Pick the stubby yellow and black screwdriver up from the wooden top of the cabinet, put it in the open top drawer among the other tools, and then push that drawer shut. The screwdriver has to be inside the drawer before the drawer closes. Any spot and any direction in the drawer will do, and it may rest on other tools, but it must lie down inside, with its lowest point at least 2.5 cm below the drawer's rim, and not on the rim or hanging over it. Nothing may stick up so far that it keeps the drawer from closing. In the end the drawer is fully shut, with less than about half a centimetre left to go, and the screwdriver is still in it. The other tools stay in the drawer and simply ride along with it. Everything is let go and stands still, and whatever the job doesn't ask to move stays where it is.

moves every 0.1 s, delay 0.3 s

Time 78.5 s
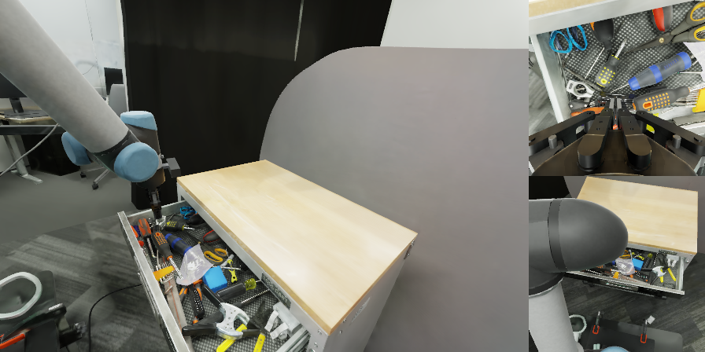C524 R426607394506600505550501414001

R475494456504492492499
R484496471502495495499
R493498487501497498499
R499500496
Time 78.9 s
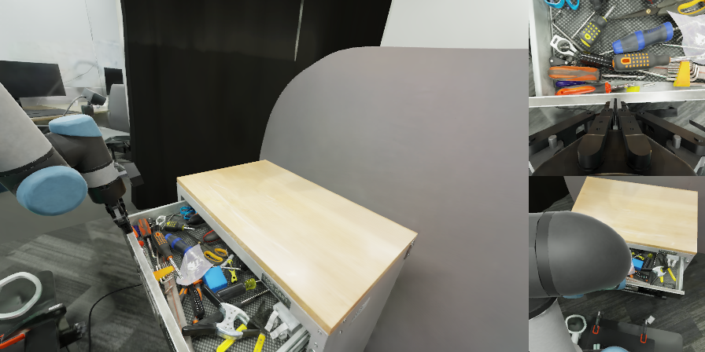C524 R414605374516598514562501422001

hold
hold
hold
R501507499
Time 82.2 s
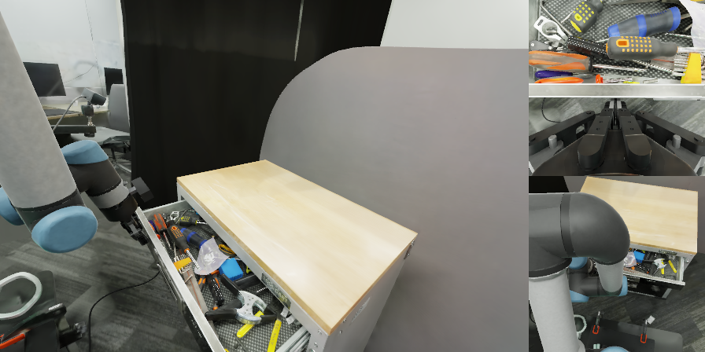C524 R424617380523595520565500424001

R515500512502501497499
R514500512502500497499
R515500512502500497499
R515500512503500497499
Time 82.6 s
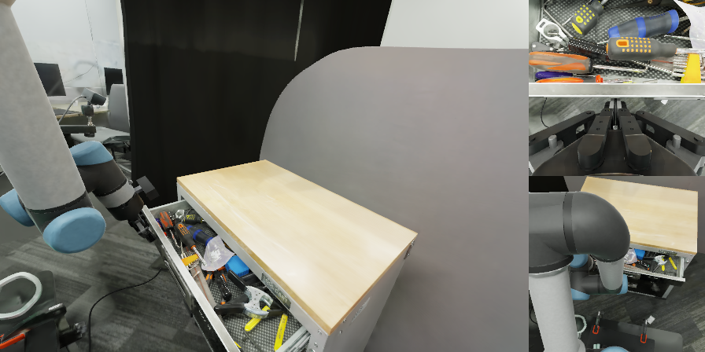C524 R428617383526594523565500424001

R511500508
R511500508502501498499
R512501509502500497499
R515501512503500496499
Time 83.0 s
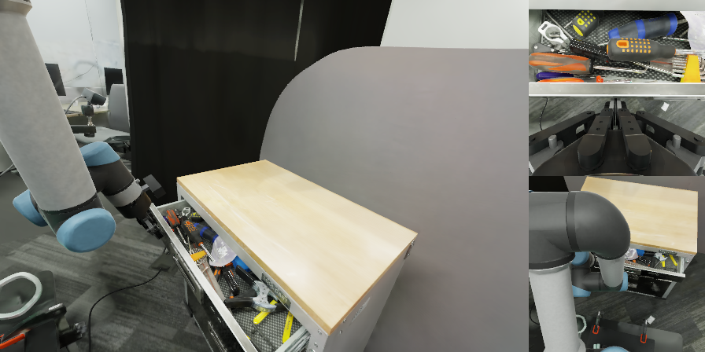C524 R432617387529592525565500424001

R515500512503500497499
R515500512502501497499
R515500512502501497499
R515501512502500497499
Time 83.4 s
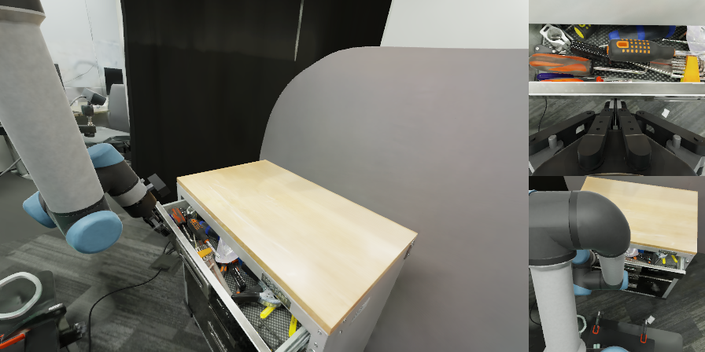C524 R436617390532590528565500424001

R511501508
R511501508501500499499
R511500509501501499499
R514500511501501498499
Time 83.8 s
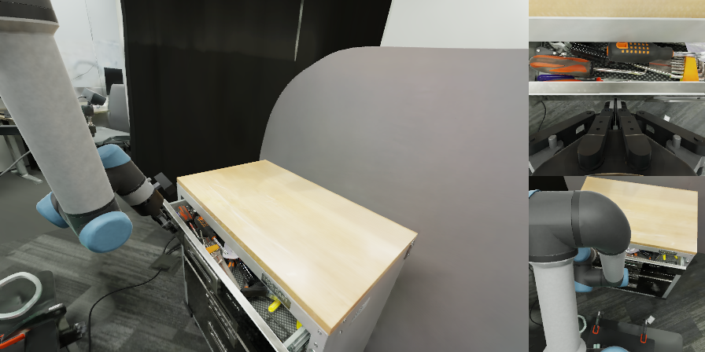C524 R440617394535589530565500424001

R514500512
R515501512501500499499
R515501512502500499499
R514501511
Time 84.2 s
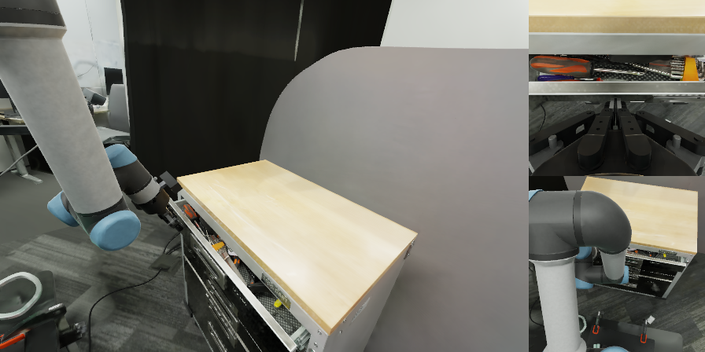C524 R444617397537588531565500424001

R510501508
R509501507
R509501506
R509501507
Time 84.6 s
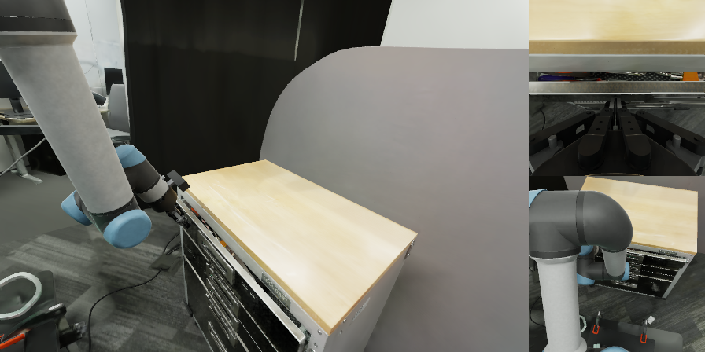C524 R448617401538587532565500424001

R508501506
R506501504
R505501503
R503501501
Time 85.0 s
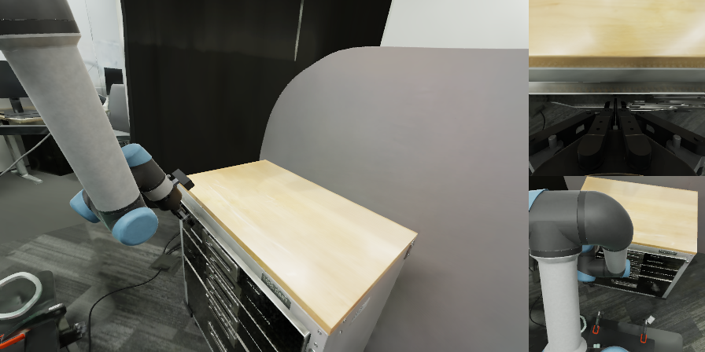C524 R451616403538587532565500424001

R502501501
R499500498
R496498495
R492495492
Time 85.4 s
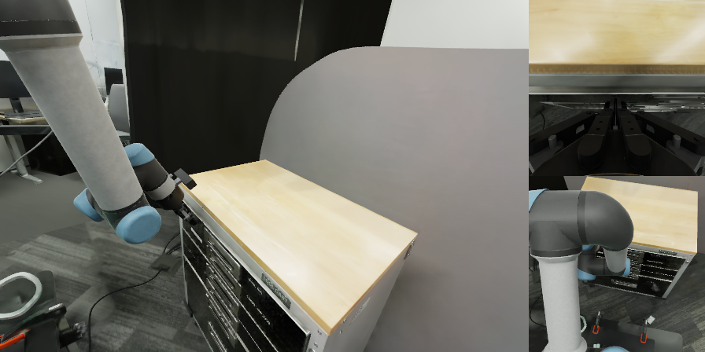C524 R452616404538587532565500424001

R491492491
R490490491
R492492493
R491491494500500499540
R491489494500500499540
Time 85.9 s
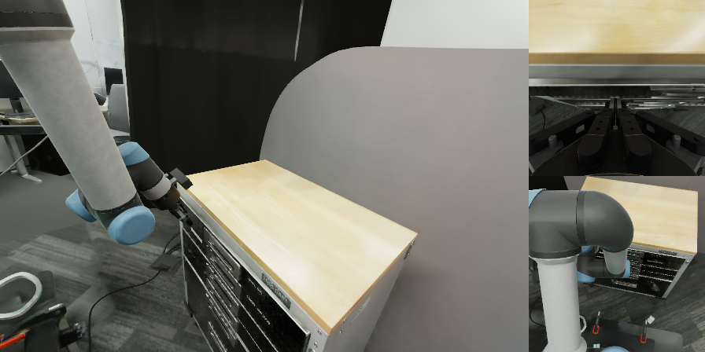C524 R449615401537587532565500424001

R490487493500500499540
R491487492500500500540
R490488492500500500540
R490487492500500500540
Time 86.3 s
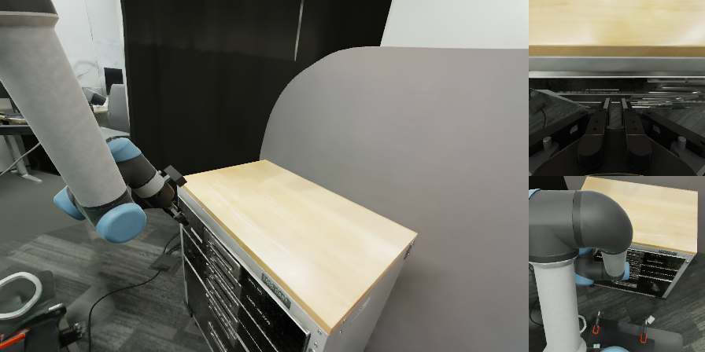C524 R446612398538587532565500424020

R490488493500500500533
R493492495500500500519
R496496498500500500507
hold
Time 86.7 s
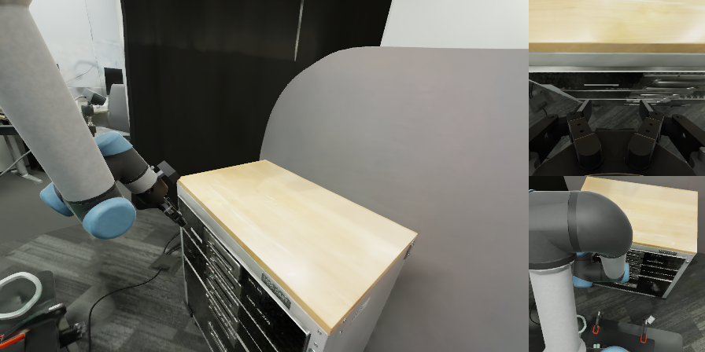C524 R443607396538587532565500424072

hold
hold
hold
hold
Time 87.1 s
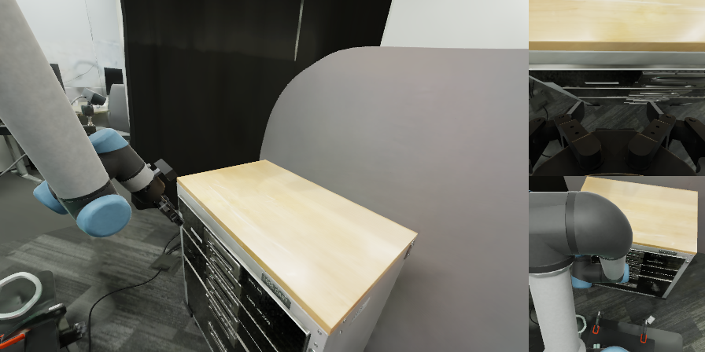C524 R442606395538587532565500424085

hold
hold
hold
hold
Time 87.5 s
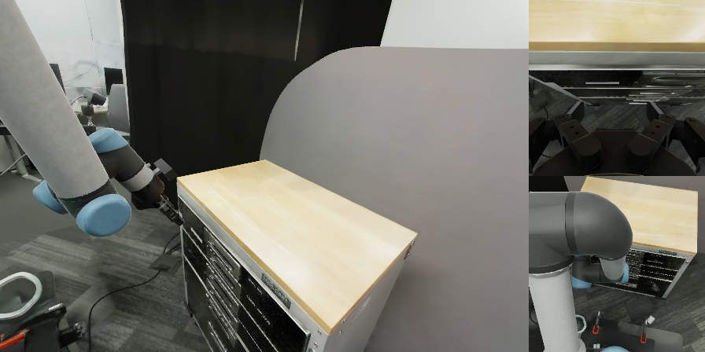C524 R442606395538587532565500424085

hold
hold
hold
hold
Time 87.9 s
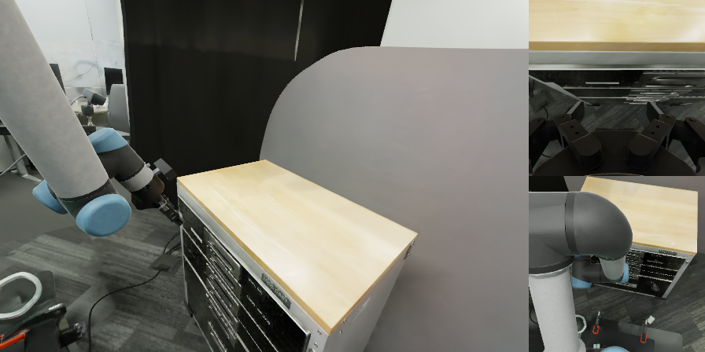C524 R442606395538587532565500424085

done
